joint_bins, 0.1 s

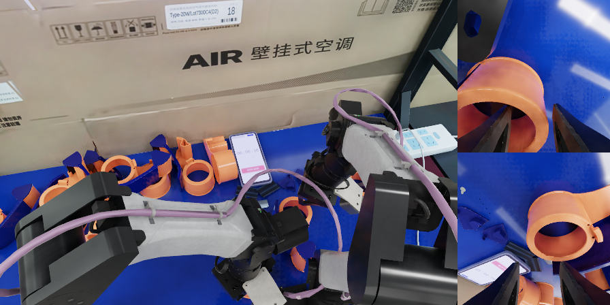R joints -21 71 41 -54 -14 102, 202 -261 95, 17 20 -97, -85 53 -4, 34. L joints -78 109 68 -50 1 75, 66 -88 40, -2 3 -100, -46 89 3, 34. Camera -123 -21 733, 59 -13 -80, -21 -98 0

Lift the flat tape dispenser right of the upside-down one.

128 128 128 128 128 128 97 128 128 128 128 128 128 99
